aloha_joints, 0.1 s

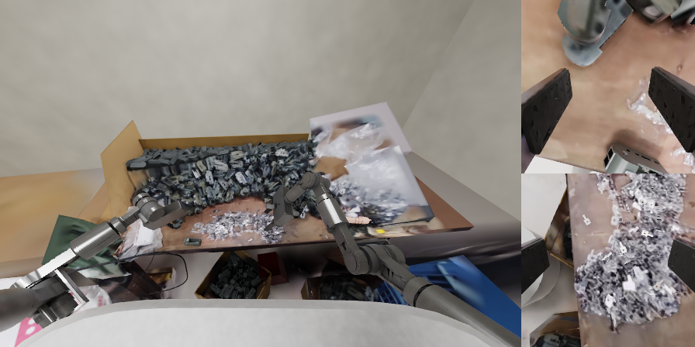R joints 148 -101 -89 -35 22 88 -80, 586 -31 126, 2 49 -87, 100 -2 1, 94. L joints -113 -66 132 -90 -21 76 -68, 604 432 68, 34 -2 -94, 46 -87 19, 58. Torso joints 286. Base. Camera 58 1 858, 77 0 -64, 1 -100 1
[-1.971, -1.153, 2.297, -1.570, -0.369, 1.323, -1.186, 0.62, 2.591, -1.766, -1.547, -0.609, 0.386, 1.538, -1.398, 1.00, 0.286, 0.000, 0.000, 0.000]

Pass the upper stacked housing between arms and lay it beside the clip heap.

[-1.956, -1.112, 2.299, -1.583, -0.352, 1.253, -1.017, 0.62, 2.591, -1.766, -1.547, -0.609, 0.386, 1.538, -1.398, 1.00, 0.286, 0.000, 0.000, 0.000]
